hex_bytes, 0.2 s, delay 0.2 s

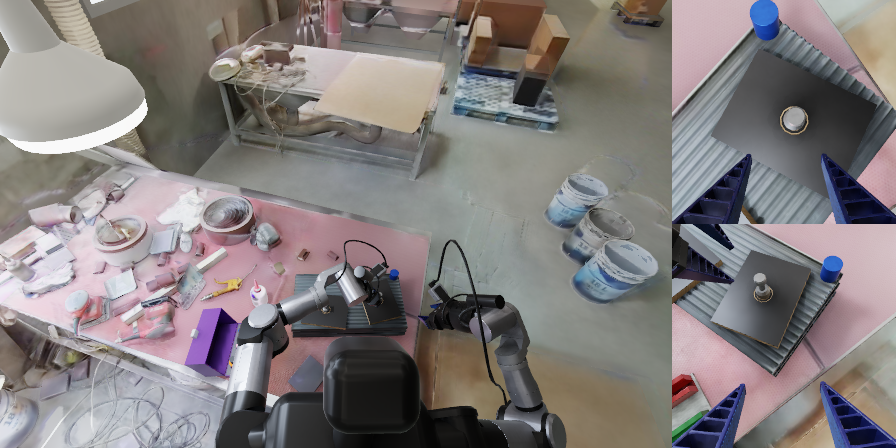R 328 984 476, -40 76 51, 79 0 61, 62. L 157 1049 573, 41 84 36, 66 0 -75, 59. Camera 1234, 1 75 66, 100 -2 0

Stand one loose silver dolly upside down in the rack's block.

80080080080080080065983A82A81F7EA7F88276BB
